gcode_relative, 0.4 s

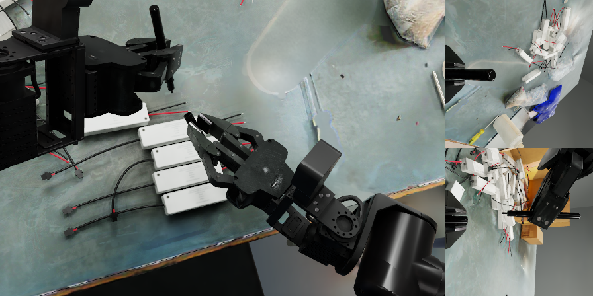R 320 -14 121, 82 52 -24, 51 -85 -9, 12. L 394 29 207, 30 -83 -46, -67 -53 51, 12. Camera 188 170 719, 16 -32 -93, -26 -92 28

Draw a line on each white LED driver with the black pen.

T1 G91 G1 X20.4 Y23.8 Z-15.0 A-1.2 B13.5 C5.7 S0.0
T2 G91 G1 X5.6 Y34.1 Z-1.0 A9.4 B-11.5 C0.3 S0.0
